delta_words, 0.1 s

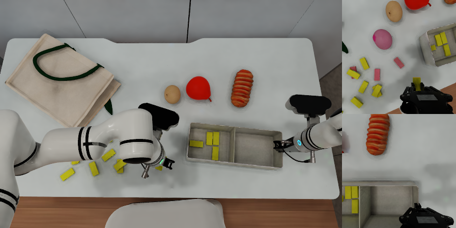R 336 777 122, 0 100 0, 99 0 -11, 2. L -41 740 79, 7 100 -1, 93 -7 -36, 19. Camera 841, -1 96 30, 100 1 0

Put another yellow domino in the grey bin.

R right 0 close 2 L right 44 up 31 away 12 ccw 3 tipright 2 close 19
